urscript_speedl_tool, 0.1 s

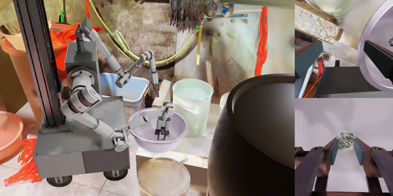R 92 1322 1444, -7 99 10, -99 -8 7, 30. L 66 1157 1740, 13 99 -5, 18 -8 -98, 77. Camera 1618, 0 56 83, 100 0 0

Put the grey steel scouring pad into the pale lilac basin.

speedl(in_tool([0.025, -0.009, 0.062, 0.04, 0.01, 0.00]), a=5) # right
rq_move(255) # right
speedl(in_tool([0.000, 0.000, 0.000, 0.00, 0.00, 0.00]), a=5) # left
rq_move(1) # left
